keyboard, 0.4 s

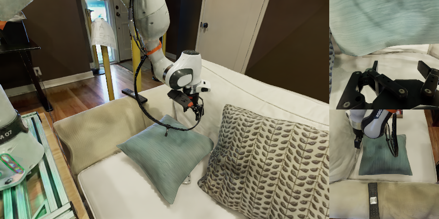R 166 499 695, 15 98 10, -59 0 81, 84. Camera 843, 3 56 83, 100 -5 0

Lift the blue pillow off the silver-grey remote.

> d20 f38 w12 q1 j1
